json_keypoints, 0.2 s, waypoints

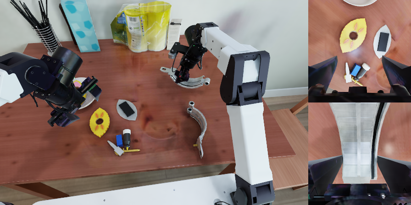R 504 -207 65, 11 30 -95, -89 45 3, 62. L 299 140 169, 31 -11 -94, 60 -74 29, 75. Camera -35 -37 623, 59 -6 -80, -11 -99 0
{"right": {"points": [490.6, -243.1, 178.6, 540.8, -225.6, 63.6, 468.0, -189.1, 66.2]}, "left": {"points": [261.7, 153.5, 281.8, 327.5, 104.6, 182.3, 270.6, 174.9, 154.9]}}

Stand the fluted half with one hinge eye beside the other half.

{"right": {"points": [463.2, -225.7, 189.9, 501.5, -195.4, 78.4, 464.2, -180.1, 77.0]}, "left": {"points": [261.6, 153.8, 281.7, 327.3, 104.6, 182.2, 270.5, 174.8, 154.8]}}
